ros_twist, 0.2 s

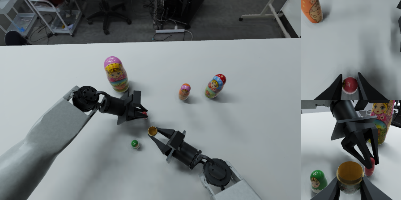R 373 -5 69, 58 80 -15, 81 -58 2, 26. L 452 27 40, -1 -79 -61, -100 1 1, 21. Camera 254 -10 559, 44 3 -90, -1 -100 -3

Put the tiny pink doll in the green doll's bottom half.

right_twist: {linear: {x: 0.000, y: 0.000, z: 0.000}, angular: {x: 0.00, y: 0.00, z: 0.00}}
right_gripper: {position: 0.016}
left_twist: {linear: {x: -0.001, y: 0.005, z: 0.001}, angular: {x: 0.00, y: 0.00, z: 0.00}}
left_gripper: {position: 0.006}
